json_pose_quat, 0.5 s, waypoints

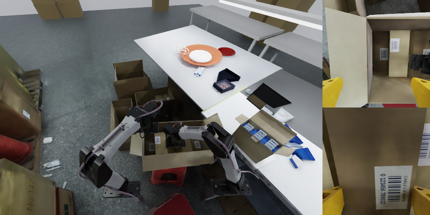R 274 -17 -37, 13 2 -99, 6 -100 -1, 81. L 271 169 194, 28 8 -96, 7 -100 -6, 94. Camera -111 65 869, 63 1 -77, -2 -100 -3
{"right": {"position": [0.274, -0.017, -0.037], "rotation": [0.008, -0.997, -0.029, -0.067], "gripper": 0.081}, "left": {"position": [0.271, 0.169, 0.194], "rotation": [0.037, -0.988, -0.031, -0.144], "gripper": 0.094}}

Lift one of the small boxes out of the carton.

{"right": {"position": [0.290, -0.009, 0.054], "rotation": [0.026, -0.994, -0.029, -0.101], "gripper": 0.076}, "left": {"position": [0.271, 0.170, 0.194]}}
